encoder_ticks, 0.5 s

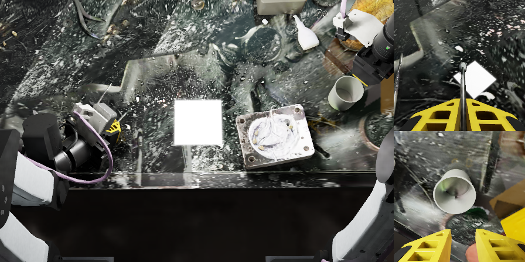R joints -13 115 102 -77 0 -58, 371 -340 132, -1 0 -100, 71 -71 -1, 22. L joints 1 104 12 54 34 23, 306 161 12, 66 -55 -50, -64 -77 0, 4. Camera 8 -9 861, 32 -1 -95, 0 -100 0
1895,3360,3206,1171,2049,1384,22,2057,3235,2190,2666,2440,2315,4

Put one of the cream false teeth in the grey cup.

1895,3360,3206,1172,2049,1384,21,2049,2966,2273,2242,2443,2427,0
